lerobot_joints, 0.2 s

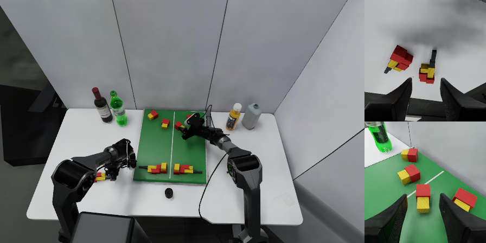R joints 17 132 -88 -83 -28 61, 533 -51 96, 56 66 -50, 76 -65 0, 48. L joints -23 108 -60 29 64 35, 287 286 69, -8 49 -87, -97 -23 -4, 45. Camera -88 -39 1027, 57 0 -82, 4 -100 3
{"right_j1.pos": 17.3, "right_j2.pos": 132.1, "right_j3.pos": -88.0, "right_j4.pos": -82.9, "right_j5.pos": -28.2, "right_j6.pos": 61.3, "right_grip.pos": 48, "left_j1.pos": -23.3, "left_j2.pos": 108.3, "left_j3.pos": -60.3, "left_j4.pos": 29.0, "left_j5.pos": 64.2, "left_j6.pos": 35.3, "left_grip.pos": 46}

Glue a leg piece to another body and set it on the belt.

{"right_j1.pos": 17.3, "right_j2.pos": 131.9, "right_j3.pos": -88.0, "right_j4.pos": -82.3, "right_j5.pos": -28.3, "right_j6.pos": 60.9, "right_grip.pos": 48, "left_j1.pos": -23.4, "left_j2.pos": 109.1, "left_j3.pos": -59.9, "left_j4.pos": 30.9, "left_j5.pos": 65.7, "left_j6.pos": 37.0, "left_grip.pos": 45}
